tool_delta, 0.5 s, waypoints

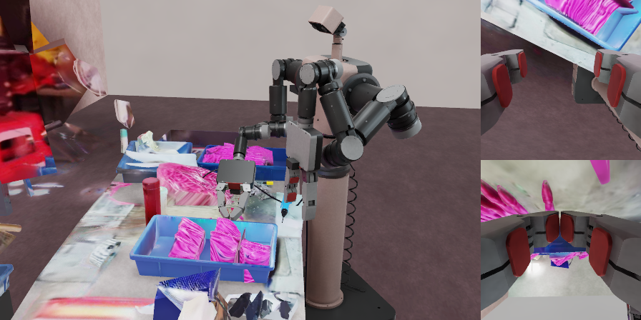R -40 844 1678, -12 54 -83, 99 -3 -16, 11. L 179 672 1412, -2 100 3, -33 -3 94, 106. Camera 874, 0 34 94, 100 0 0

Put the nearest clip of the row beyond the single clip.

R498487496500500499524 L500500500500500500501
